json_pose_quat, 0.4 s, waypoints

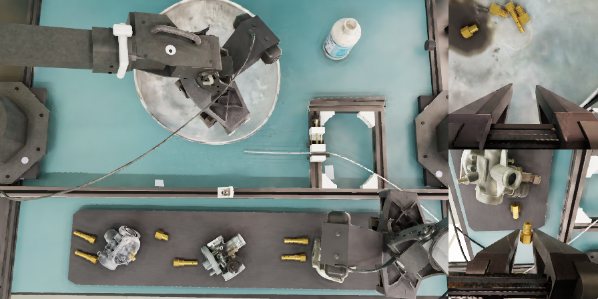R -189 -245 114, 1 -2 -100, 100 -8 1, 13. L 42 41 104, 0 0 -100, -76 -65 0, 26. Camera -164 11 793, 18 1 -98, 2 -100 0
{"right": {"position": [-0.189, -0.245, 0.114], "rotation": [0.012, 0.734, 0.679, -0.004], "gripper": 0.013}, "left": {"position": [0.042, 0.041, 0.104], "rotation": [0.001, -0.907, 0.420, 0.000], "gripper": 0.026}}

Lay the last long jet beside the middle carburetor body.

{"right": {"position": [-0.230, -0.259, 0.095], "rotation": [0.010, 0.707, 0.707, -0.002], "gripper": 0.000}, "left": {"position": [0.069, 0.016, 0.083], "rotation": [-0.005, -0.919, 0.395, -0.002]}}
